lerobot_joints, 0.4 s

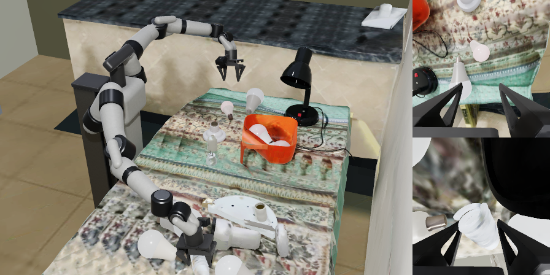R joints -55 46 -14 -38 -41 -36 -77, 529 -530 25, 19 -5 -98, 98 10 18, 66. L joints -98 85 -96 -66 29 -47 -79, 311 462 139, 14 -33 -93, -96 19 -21, 74. Camera 888 -1449 1169, -28 77 -56, 94 34 0
{"right_j1.pos": -55.3, "right_j2.pos": 46.0, "right_j3.pos": -13.5, "right_j4.pos": -38.1, "right_j5.pos": -41.0, "right_j6.pos": -36.1, "right_j7.pos": -77.1, "right_grip.pos": 74, "left_j1.pos": -98.3, "left_j2.pos": 85.3, "left_j3.pos": -95.7, "left_j4.pos": -66.3, "left_j5.pos": 28.8, "left_j6.pos": -46.7, "left_j7.pos": -79.2, "left_grip.pos": 82}

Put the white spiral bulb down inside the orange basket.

{"right_j1.pos": -55.2, "right_j2.pos": 45.9, "right_j3.pos": -12.6, "right_j4.pos": -38.2, "right_j5.pos": -41.5, "right_j6.pos": -36.3, "right_j7.pos": -77.6, "right_grip.pos": 63, "left_j1.pos": -98.3, "left_j2.pos": 85.3, "left_j3.pos": -95.7, "left_j4.pos": -66.3, "left_j5.pos": 28.8, "left_j6.pos": -46.7, "left_j7.pos": -79.2, "left_grip.pos": 83}
